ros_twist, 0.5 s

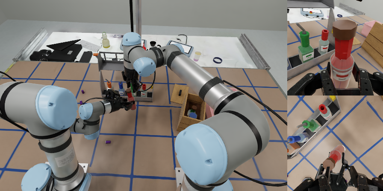R 462 17 298, 1 5 -100, -69 -73 -5, 46. L 464 29 176, 60 -66 -46, -65 -73 21, 46. Camera -110 -63 949, 63 1 -78, 4 -100 1

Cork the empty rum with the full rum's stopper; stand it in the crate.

right_twist: {linear: {x: 0.002, y: 0.009, z: -0.009}, angular: {x: -0.04, y: 0.02, z: 0.00}}
right_gripper: {position: 0.046}
left_twist: {linear: {x: 0.001, y: 0.000, z: -0.008}, angular: {x: 0.08, y: -0.08, z: -0.03}}
left_gripper: {position: 0.006}
